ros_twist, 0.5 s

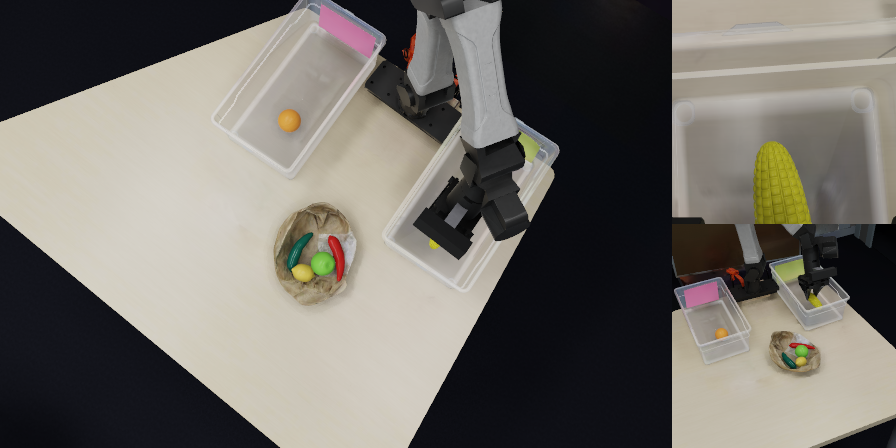R 137 183 60, 39 0 -92, -1 -100 0, 25. Camera 421 134 1092, -13 -10 -99, -61 79 0

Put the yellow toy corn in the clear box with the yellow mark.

twist: {linear: {x: -0.006, y: -0.009, z: -0.037}, angular: {x: -0.05, y: 0.03, z: 0.01}}
gripper: {position: 0.015}
